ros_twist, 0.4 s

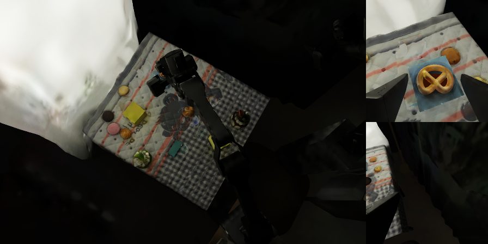R 355 -244 285, 77 1 -63, 2 -100 0, 86. L 635 133 77, 68 -3 -74, -5 -100 0, 67. Camera 266 352 1026, 18 -15 -97, -63 -78 0

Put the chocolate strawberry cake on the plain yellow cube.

right_twist: {linear: {x: 0.000, y: 0.000, z: 0.000}, angular: {x: 0.00, y: 0.00, z: 0.00}}
right_gripper: {position: 0.086}
left_twist: {linear: {x: -0.049, y: -0.008, z: 0.056}, angular: {x: 0.00, y: 0.01, z: 0.00}}
left_gripper: {position: 0.086}
